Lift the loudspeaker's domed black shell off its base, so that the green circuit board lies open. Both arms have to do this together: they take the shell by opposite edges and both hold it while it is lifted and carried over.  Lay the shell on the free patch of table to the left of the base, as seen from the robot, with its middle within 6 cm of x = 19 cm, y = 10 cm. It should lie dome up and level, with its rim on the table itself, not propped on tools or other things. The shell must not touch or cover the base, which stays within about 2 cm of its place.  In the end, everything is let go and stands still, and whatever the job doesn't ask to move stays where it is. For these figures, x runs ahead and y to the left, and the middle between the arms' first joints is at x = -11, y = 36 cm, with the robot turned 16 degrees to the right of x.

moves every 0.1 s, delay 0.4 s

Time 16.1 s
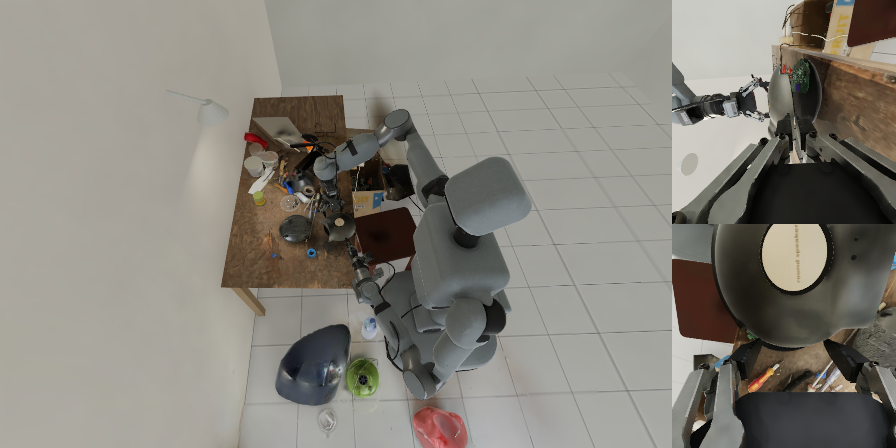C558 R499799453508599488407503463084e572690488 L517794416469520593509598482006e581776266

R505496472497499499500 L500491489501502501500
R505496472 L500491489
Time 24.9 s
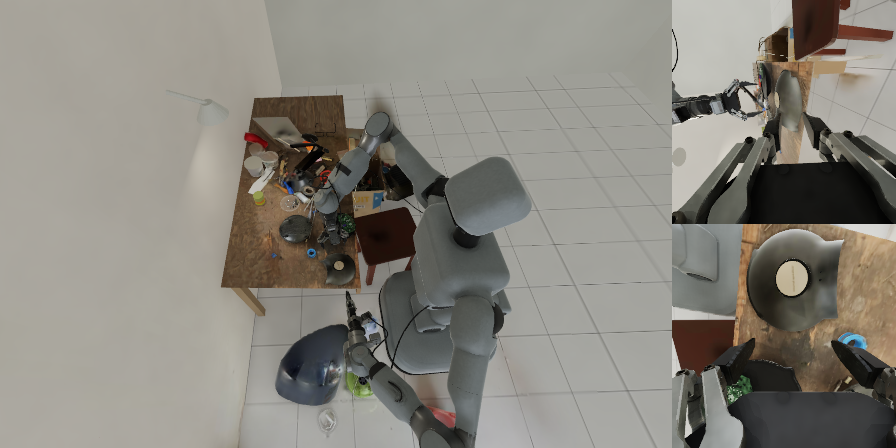C558 R500802409507599485403503476100e550683477 L517803351484535592509594466029e577731223

R500496498 L501497501e497495499
R501498499 Le496496500
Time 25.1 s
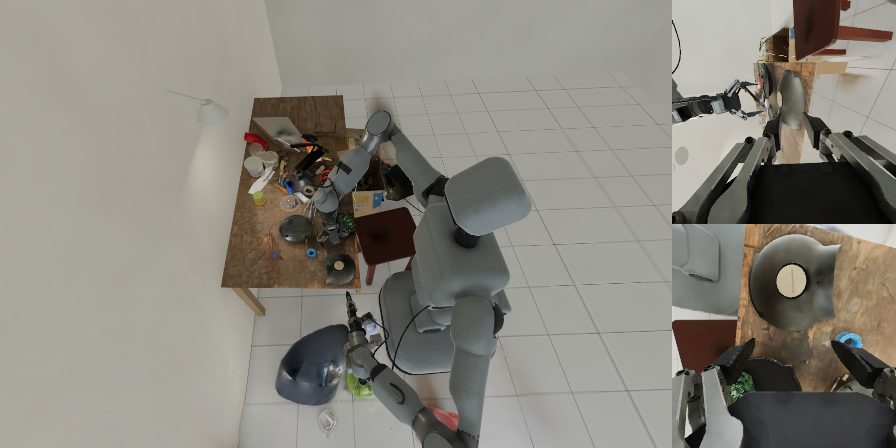C558 R500800409507599485403503476100e551682478 L517800350484535592509594466029e579729222

R501498499
R501498499
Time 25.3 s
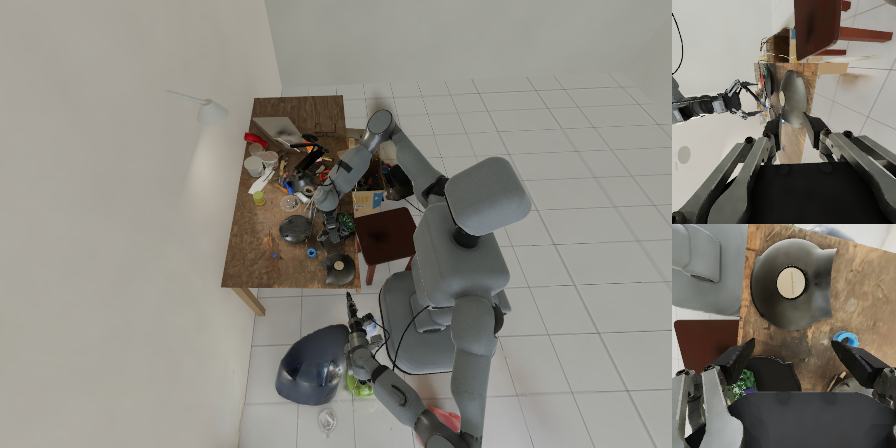C558 R500798409507599485403503476100e551681478 L517798349484535592509594466029e579728221

R501499499
hold
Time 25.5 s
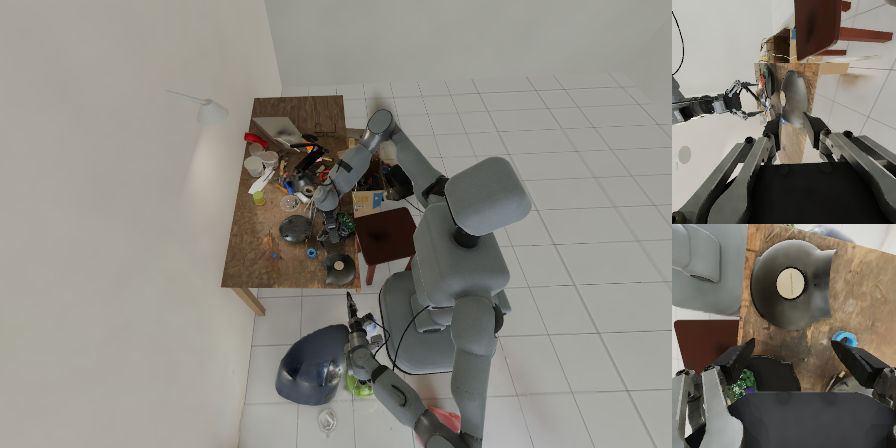C558 R500798409507599485403503476100e552681478 L517798349484535592509594466029e579727221

hold
hold
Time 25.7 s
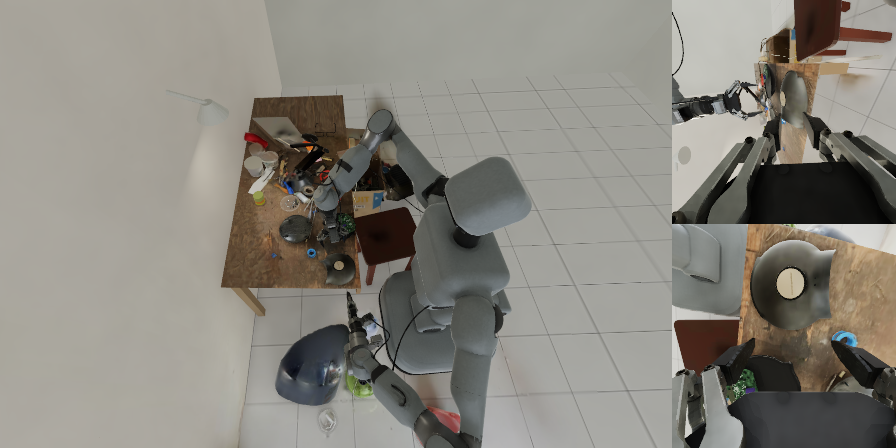C558 R500797409507599485403503476100e552681478 L517798349485535592509594466029e579727221

hold
hold
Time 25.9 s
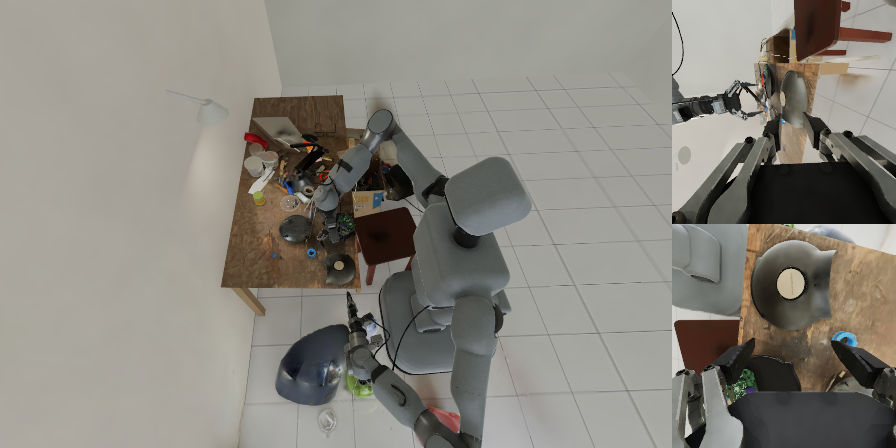C558 R500797409507599485403503476100e552681478 L517798349485535592509594466029e579727221

hold
hold
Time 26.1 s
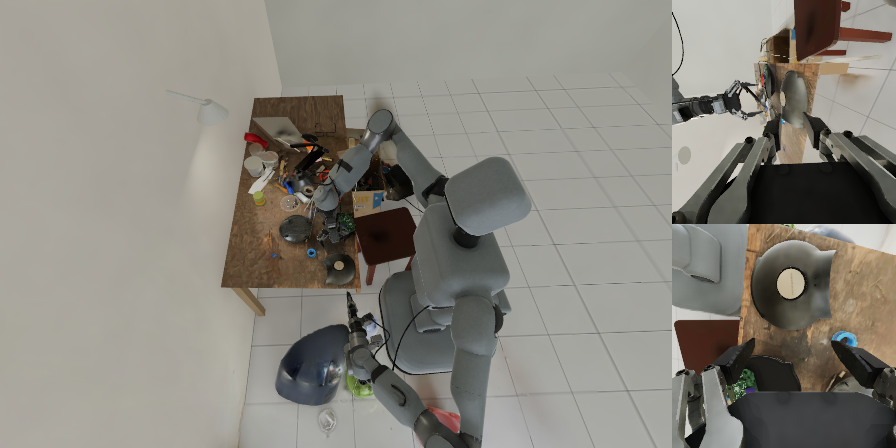C558 R500797409507599485403503476100e552681478 L517798349485535592509594466029e579727221

hold
hold
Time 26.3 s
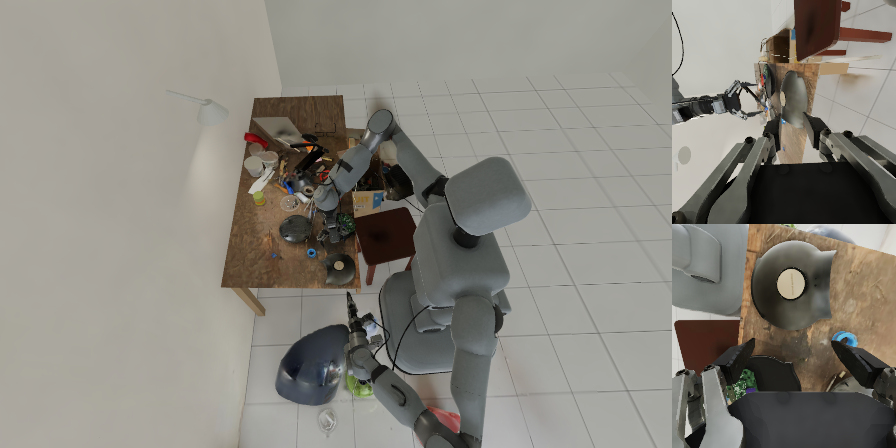C558 R500797408507599485403503476100e552681478 L517798349485535592509594466029e579727221

hold
hold
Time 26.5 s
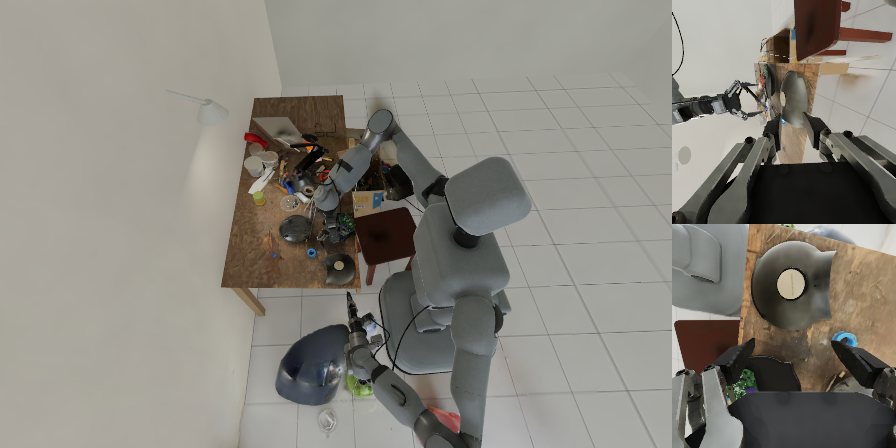C558 R500797408507599485403503476100e552681478 L517798349485535592509594466029e579727221

hold
hold
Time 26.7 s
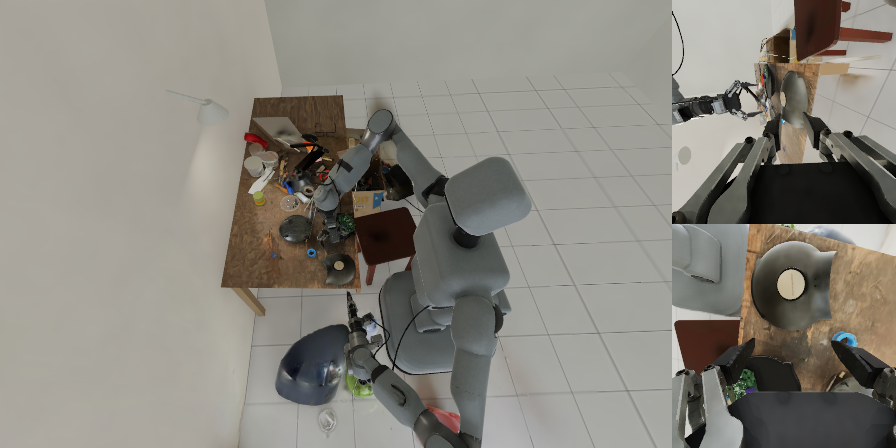C558 R500797408507599484403503476100e552681478 L517798349485535592509594466029e579727221

hold
hold
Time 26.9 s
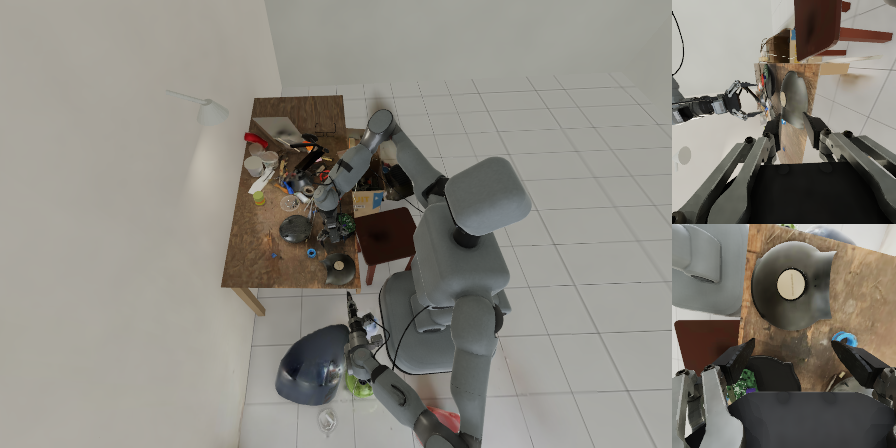C558 R500797408507599484403503476100e552681478 L517798349485535592509594466029e579727221

done
